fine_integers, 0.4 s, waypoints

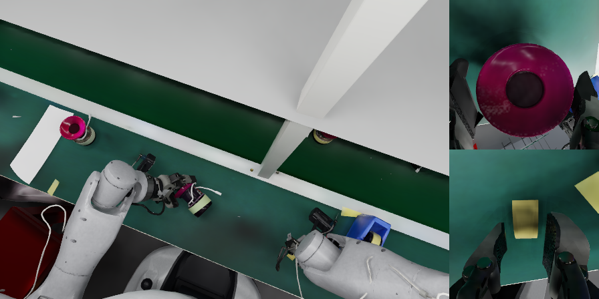R 262 -221 20, 0 0 -100, -33 -94 0, 33. L 312 154 47, 27 -51 -82, 78 -39 50, 81. Camera 245 -1 919, 25 10 -96, 36 -93 0
26165,-22133,1995,30949,-5225,3,3319,31215,15388,4685,22078,12308,-115,8108

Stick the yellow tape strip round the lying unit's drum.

26049,-22119,1877,30972,-5165,-1,1322,31211,15388,4685,22065,12294,-130,4068
